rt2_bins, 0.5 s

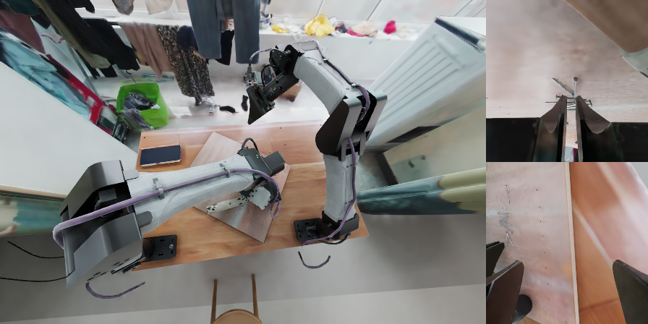R 429 -98 126, -7 71 -70, 68 -48 -55, 87. L 203 0 42, 11 8 -99, -74 67 -3, 8. Camera 60 5 565, 38 -8 -92, -10 -99 5

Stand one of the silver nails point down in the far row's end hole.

0 128 128 128 128 128 128 0 127 130 119 133 129 126 231
